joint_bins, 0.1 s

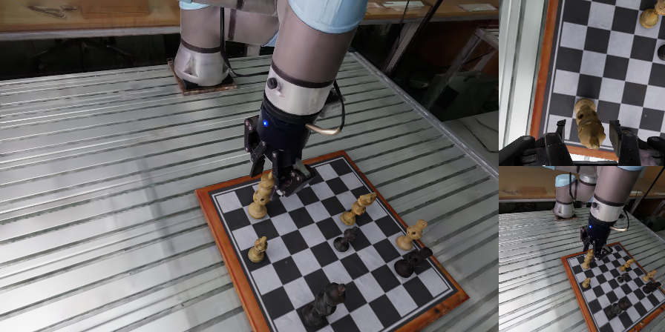R joints 67 -85 119 -125 -90 57, 479 -59 111, 0 0 -100, 98 17 0, 51. Camera 722 -272 500, -55 39 -74, 42 89 16

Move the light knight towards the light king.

128 127 128 129 128 128 148
